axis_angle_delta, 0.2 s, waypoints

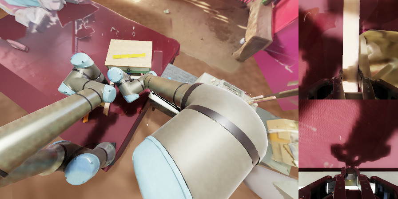R 549 142 36, 41 -2 -91, 8 100 1, 23. L 448 292 64, -5 2 -100, 8 100 2, 34. Camera 180 -2 680, 30 -3 -95, -3 -100 2

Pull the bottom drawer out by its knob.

right position: -4.0 0.3 -0.3; rotation: -0.41 0.85 0.33 0.6; gripper: 0.0
left position: -1.9 0.2 0.0; gripper: 0.0
